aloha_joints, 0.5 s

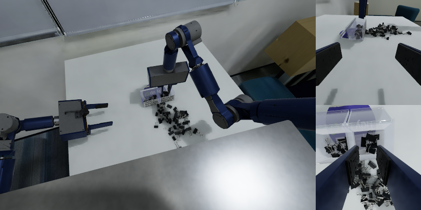R joints -56 101 73 -88 -3 115 21, 528 -153 82, 16 -1 -99, -4 -100 1, 27. L joints -94 -86 98 -103 -70 81 69, 464 124 85, 11 -93 -35, -99 -12 0, 86. Torso joints 495. Base. Head -14 58. Camera 117 -14 655, 51 -13 -85, -24 -97 0
[-1.637, -1.501, 1.713, -1.803, -1.222, 1.418, 1.202, 1.00, -0.973, 1.757, 1.278, -1.530, -0.056, 2.007, 0.360, 0.31, 0.495, 0.000, 0.000, 0.000, -0.245, 1.012]

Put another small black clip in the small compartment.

[-1.637, -1.501, 1.713, -1.803, -1.222, 1.418, 1.202, 1.00, -1.010, 1.791, 1.253, -1.573, -0.083, 2.050, 0.425, 0.30, 0.495, 0.000, 0.000, 0.000, -0.244, 1.010]
